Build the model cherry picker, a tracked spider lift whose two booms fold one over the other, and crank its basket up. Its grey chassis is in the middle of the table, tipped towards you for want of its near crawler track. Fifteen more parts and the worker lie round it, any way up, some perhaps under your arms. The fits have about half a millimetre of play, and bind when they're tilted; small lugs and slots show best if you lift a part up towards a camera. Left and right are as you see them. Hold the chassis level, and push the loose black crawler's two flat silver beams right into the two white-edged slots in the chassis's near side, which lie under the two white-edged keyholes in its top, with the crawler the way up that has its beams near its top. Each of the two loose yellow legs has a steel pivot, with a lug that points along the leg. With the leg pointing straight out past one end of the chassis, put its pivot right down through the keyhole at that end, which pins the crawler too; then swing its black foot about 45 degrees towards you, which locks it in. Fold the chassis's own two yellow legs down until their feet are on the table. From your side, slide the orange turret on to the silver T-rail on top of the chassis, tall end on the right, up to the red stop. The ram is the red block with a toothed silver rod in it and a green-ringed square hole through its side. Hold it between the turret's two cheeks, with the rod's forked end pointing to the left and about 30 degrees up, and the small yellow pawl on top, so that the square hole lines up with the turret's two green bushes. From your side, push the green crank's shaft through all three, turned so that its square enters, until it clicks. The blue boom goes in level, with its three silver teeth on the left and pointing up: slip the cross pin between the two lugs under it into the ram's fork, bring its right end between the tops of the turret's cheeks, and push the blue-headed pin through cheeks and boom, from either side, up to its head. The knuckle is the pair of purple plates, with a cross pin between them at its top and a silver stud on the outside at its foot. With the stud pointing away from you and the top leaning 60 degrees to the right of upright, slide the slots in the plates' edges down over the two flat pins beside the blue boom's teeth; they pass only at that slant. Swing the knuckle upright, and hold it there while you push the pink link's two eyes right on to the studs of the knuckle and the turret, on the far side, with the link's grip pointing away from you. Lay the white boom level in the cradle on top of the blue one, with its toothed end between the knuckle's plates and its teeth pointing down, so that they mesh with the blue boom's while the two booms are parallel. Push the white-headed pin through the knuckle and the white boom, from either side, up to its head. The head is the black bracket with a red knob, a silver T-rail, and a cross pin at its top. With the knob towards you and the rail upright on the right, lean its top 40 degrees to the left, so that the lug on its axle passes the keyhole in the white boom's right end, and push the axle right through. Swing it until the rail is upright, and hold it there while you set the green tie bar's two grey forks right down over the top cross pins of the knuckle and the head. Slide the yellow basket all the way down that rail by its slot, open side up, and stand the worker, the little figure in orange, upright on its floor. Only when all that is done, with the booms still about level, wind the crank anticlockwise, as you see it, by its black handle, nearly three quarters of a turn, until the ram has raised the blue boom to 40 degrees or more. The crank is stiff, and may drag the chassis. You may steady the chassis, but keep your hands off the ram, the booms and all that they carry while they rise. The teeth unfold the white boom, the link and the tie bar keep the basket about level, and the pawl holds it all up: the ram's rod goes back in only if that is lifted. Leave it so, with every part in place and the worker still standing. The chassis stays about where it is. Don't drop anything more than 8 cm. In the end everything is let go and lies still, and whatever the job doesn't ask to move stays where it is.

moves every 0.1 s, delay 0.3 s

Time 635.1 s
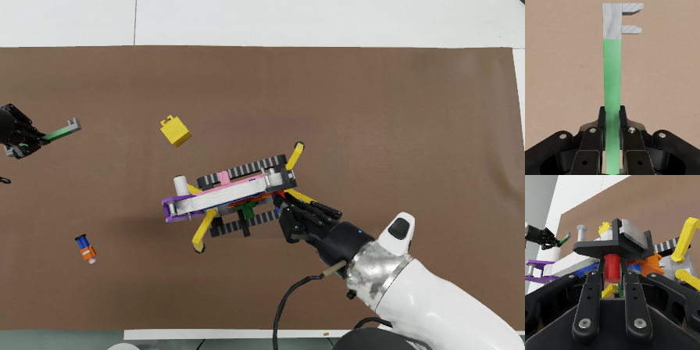C584 R508624255438557554574566515020e603545139 L359666295499600503465497594014e390562182

L497452479509524508490
L500457478510524510490
L502459480511524511490
L507461480511524511490
